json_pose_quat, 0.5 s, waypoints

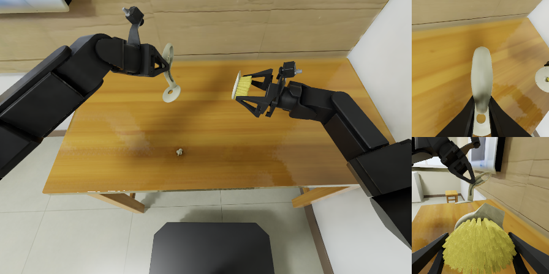R 580 -74 208, 32 95 -1, 95 -32 6, 73. L 627 144 242, 53 -56 -64, -45 -82 35, 17. Base. Camera 217 25 578, 49 1 -87, 1 -100 0
{"right": {"position": [0.580, -0.074, 0.208], "rotation": [0.392, -0.565, -0.433, -0.583], "gripper": 0.073}, "left": {"position": [0.627, 0.144, 0.242], "rotation": [0.253, 0.893, -0.153, 0.339], "gripper": 0.017}, "base": [0.000, 0.000, 0.000]}

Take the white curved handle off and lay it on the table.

{"right": {"position": [0.594, -0.078, 0.173], "rotation": [0.296, -0.630, -0.582, -0.420], "gripper": 0.032}, "left": {"position": [0.631, 0.159, 0.192], "rotation": [0.263, 0.909, 0.111, 0.304], "gripper": 0.000}}
